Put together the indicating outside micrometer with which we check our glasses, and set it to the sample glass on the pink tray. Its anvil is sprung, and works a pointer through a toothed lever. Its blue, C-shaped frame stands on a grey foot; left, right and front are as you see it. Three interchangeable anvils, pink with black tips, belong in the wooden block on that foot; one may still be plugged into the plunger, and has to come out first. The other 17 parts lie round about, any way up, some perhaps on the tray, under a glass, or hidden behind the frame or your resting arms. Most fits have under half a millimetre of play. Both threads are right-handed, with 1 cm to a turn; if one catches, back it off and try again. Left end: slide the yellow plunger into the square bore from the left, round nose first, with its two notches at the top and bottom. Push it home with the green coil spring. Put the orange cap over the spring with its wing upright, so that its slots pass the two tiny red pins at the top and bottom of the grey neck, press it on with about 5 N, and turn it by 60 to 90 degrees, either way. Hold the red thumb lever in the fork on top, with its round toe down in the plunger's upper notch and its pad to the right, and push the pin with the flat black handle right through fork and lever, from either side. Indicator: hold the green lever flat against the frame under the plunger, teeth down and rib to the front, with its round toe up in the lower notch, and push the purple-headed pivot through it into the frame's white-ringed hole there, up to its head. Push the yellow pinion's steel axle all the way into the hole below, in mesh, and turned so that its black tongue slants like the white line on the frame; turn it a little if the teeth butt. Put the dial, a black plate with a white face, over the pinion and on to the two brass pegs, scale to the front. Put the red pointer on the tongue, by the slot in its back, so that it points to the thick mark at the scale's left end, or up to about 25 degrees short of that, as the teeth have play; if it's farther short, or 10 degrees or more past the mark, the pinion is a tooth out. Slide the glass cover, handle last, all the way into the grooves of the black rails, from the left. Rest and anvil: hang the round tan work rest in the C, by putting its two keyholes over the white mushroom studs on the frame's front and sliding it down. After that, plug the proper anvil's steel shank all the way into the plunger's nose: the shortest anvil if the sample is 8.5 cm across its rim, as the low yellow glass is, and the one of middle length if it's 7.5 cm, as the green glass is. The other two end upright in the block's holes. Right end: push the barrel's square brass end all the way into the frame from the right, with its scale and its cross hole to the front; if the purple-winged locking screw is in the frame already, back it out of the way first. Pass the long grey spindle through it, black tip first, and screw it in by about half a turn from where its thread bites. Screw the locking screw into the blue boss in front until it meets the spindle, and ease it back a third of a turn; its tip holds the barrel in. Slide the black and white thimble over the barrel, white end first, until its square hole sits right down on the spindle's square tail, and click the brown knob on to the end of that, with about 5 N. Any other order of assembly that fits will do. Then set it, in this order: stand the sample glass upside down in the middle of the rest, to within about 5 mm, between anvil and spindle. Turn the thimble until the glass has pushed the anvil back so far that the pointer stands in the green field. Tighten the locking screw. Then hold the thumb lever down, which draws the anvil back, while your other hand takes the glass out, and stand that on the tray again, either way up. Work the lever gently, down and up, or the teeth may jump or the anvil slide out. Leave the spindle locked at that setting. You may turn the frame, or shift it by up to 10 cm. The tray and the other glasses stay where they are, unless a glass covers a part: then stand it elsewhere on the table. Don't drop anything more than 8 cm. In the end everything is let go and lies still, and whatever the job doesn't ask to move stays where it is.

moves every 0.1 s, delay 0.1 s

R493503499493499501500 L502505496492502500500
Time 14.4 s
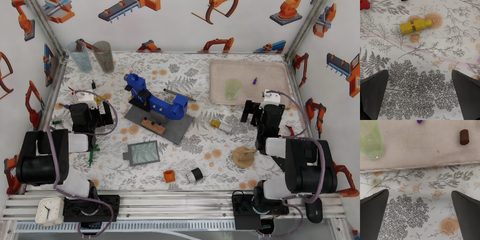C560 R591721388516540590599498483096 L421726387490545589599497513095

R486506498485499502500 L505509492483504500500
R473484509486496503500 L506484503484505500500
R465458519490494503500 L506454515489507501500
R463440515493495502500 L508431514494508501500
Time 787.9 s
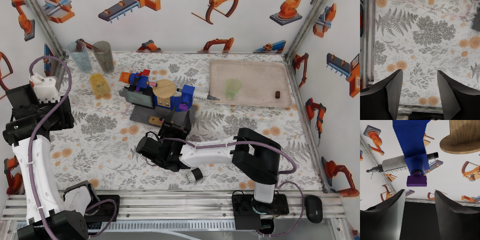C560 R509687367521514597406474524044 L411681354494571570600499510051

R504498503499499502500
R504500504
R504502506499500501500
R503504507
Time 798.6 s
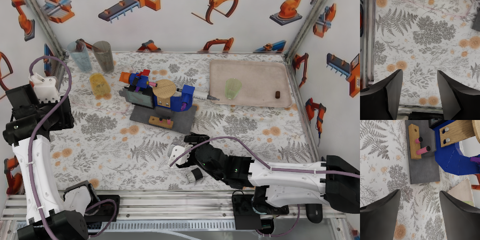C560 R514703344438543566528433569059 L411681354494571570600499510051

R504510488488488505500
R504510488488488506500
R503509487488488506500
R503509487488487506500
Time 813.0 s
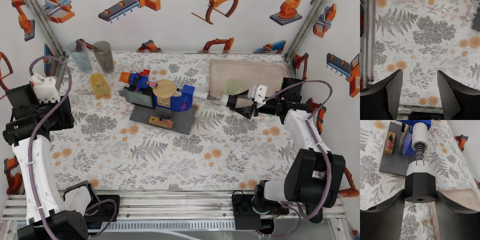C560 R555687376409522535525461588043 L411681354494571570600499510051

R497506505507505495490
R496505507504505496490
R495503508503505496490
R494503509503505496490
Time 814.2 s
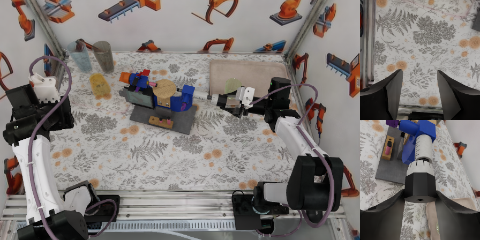C560 R546688377409522535523457587043 L411681354494571570600499510051

R501503505504504497490
R501502504504503497490
R502502504504503497490
R504503504503504497490
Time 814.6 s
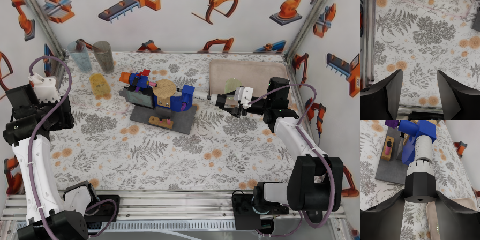C560 R545688377409522535523456587043 L411681354494571570600499510051

R504503504503504497490
R503503504503504497490
R503502503503503498490
R502500503502502499490
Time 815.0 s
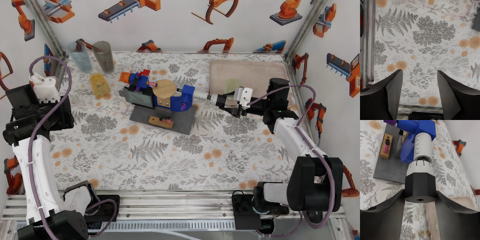C560 R546689378410523537524455586043 L411681354494571570600499510051

R502499502
hold
hold
hold
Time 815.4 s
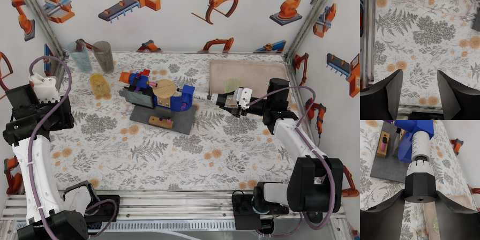C560 R546689379411523539525453585043 L411681354494571570600499510051

hold
R500500501
R500499502500501500490
R497500503
R495501503
R495501501
R497502500
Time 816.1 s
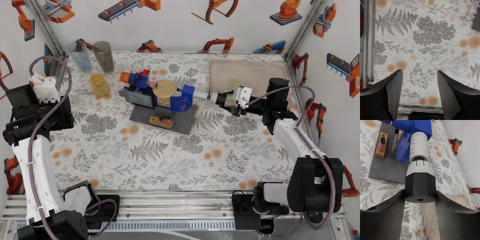C560 R545688379411523540526453584043 L411681354494571570600499510051

R498502501
R499502500
R498502500
R499502500
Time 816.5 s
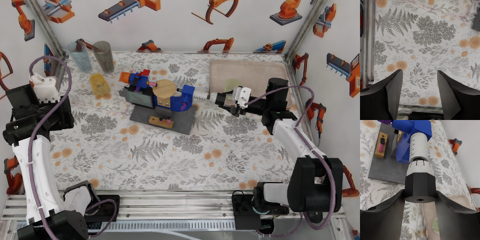C560 R545688379411523540526453584043 L411681354494571570600499510051

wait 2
R499501501
R499500502
R498500502
R498501502
R498500502
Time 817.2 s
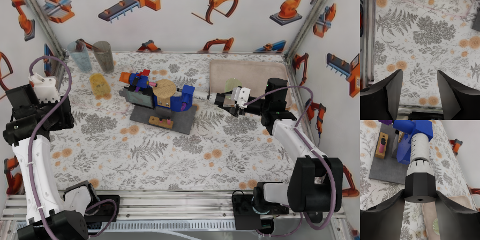C560 R544688379411523540525453584043 L411681354494571570600499510051

R498501503
R498501503
R497501503
R497502502
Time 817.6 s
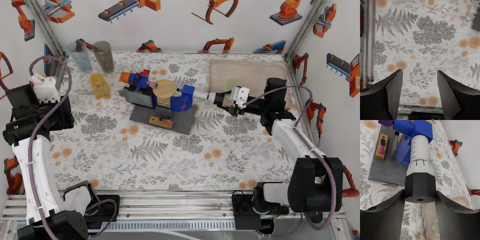C560 R544688379411523540525452584043 L411681354494571570600499510051

R496502502
R498503502
R499503502
R500503502
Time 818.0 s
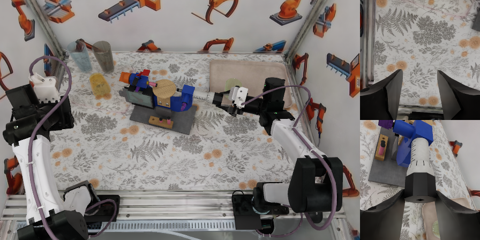C560 R543688379411523540525452584043 L411681354494571570600499510051

R500503502
R500503502
R500503502
R500503501
R500502501
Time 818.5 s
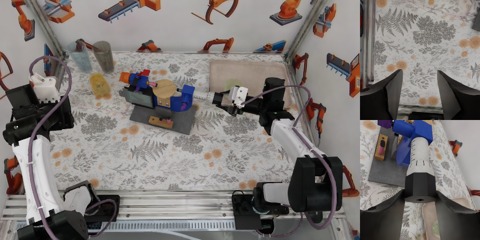C560 R543688380411523540526453584043 L411681354494571570600499510051

hold
hold
R501501499
R503500499
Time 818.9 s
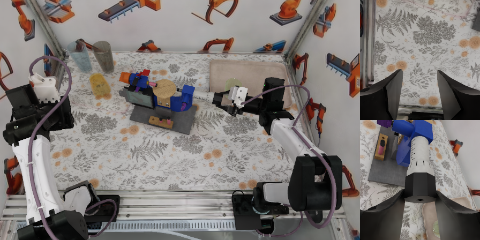C560 R543689380411523540526453584043 L411681354494571570600499510051

R503500499
R502500499
R502500499
R502500499
R502500499
R501500498
R501500498
R501500498
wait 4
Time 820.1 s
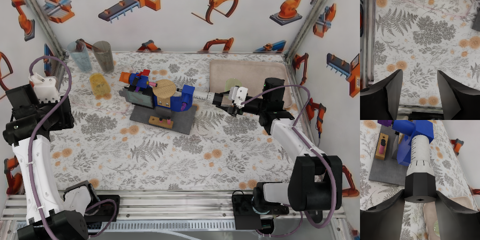C560 R543689380411524540526454585043 L411681354494571570600499510051

R499498499
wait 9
R500499500
R501499500
hold
hold
hold
hold
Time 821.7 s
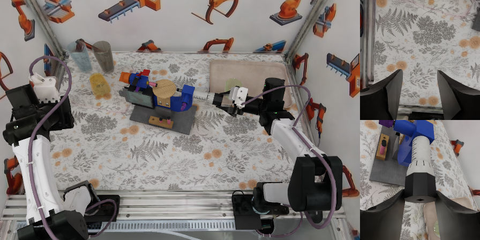C560 R543689379411523539525453585043 L411681354494571570600499510051

R502500500
hold
hold
hold
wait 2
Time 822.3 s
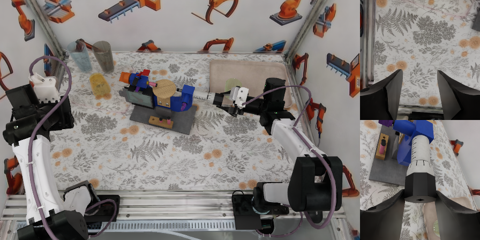C560 R543689379411523539525453585043 L411681354494571570600499510051

hold
R500499501
R499499502
R498499502
R497499502
R496499503
R495500502
R495500503
R495500503
R495500503
R496500503
R496500503
R496500503
R497500503
R499501504
R499501503
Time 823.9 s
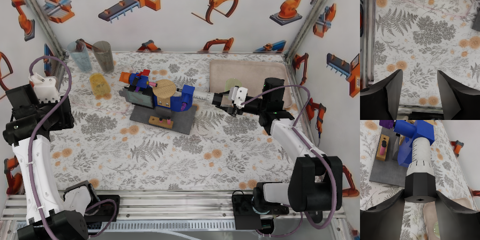C560 R542688379411523539525453585043 L411681354494571570600499510051

R499501502
hold
hold
R500501500
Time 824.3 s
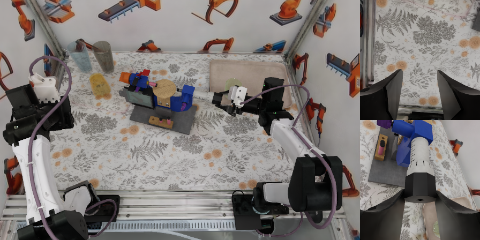C560 R542688380411523540526453584043 L411681354494571570600499510051

R501501500
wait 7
R501501498
R500501498
R500501498
hold
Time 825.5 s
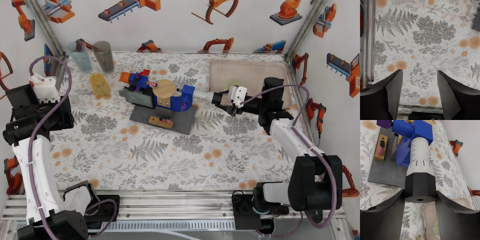C560 R542689380411523540525453584043 L411681354494571570600499510051

hold
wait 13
R502500500
R503500500
R502499500
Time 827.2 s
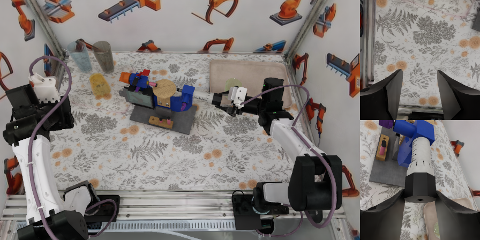C560 R542689380411523539525454585043 L411681354494571570600499510051

hold
hold
R501498501
R501498501
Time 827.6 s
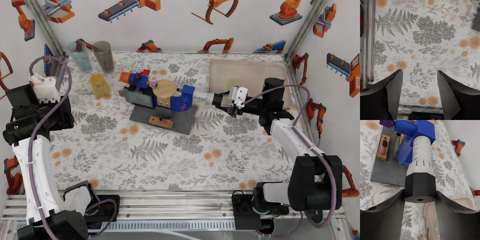C560 R542689379411523539525454585043 L411681354494571570600499510051

R501498501
R501498501
R501498501
hold
R500498501
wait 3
R500498501
R500498502
R499499502
R498499503
R497499503
R497499503
R496499504
R495499503
R495499503
